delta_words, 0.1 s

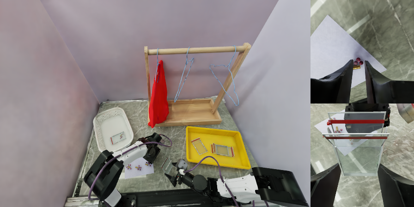R 55 784 193, -80 19 57, 57 -1 82, 66. L -61 864 266, 11 98 15, 82 0 -57, 19. Camera 893, -2 75 66, 100 3 0

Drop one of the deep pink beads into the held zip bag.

R right 0 close 12 L right 1 down 8 away 4 tipaway 1 close 1
